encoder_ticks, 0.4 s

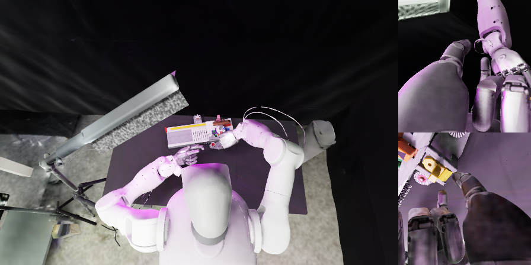R joints 115 -15 -70 71 -109 -51 34, 465 -111 81, 23 8 -97, 17 -98 -4, 26, tips -44 -78 198, -43 -112 198, -26 -79 97, -5 -80 91, 14 -85 82. L joints 32 -50 32 101 -5 19 1, 375 34 240, -9 -78 62, 51 -57 -65, 31, tips -43 82 193, -43 123 194, -22 83 95, -3 85 90, 15 90 78. Camera 7 29 1301, 40 1 -91, 1 -100 -1
3354,1875,1257,2858,805,1469,2434,26,-44,-78,198,-43,-112,198,-26,-79,97,-5,-80,91,14,-85,82,2412,1478,2409,3192,1985,2259,2062,31,-43,82,193,-43,123,194,-22,83,95,-3,85,90,15,90,78

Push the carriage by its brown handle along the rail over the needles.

3380,1866,1256,2885,806,1474,2435,29,-44,-78,197,-43,-112,198,-26,-79,97,-5,-80,91,14,-85,82,2412,1478,2409,3192,1985,2259,2062,33,-43,82,193,-43,122,194,-22,83,95,-3,85,90,15,90,78
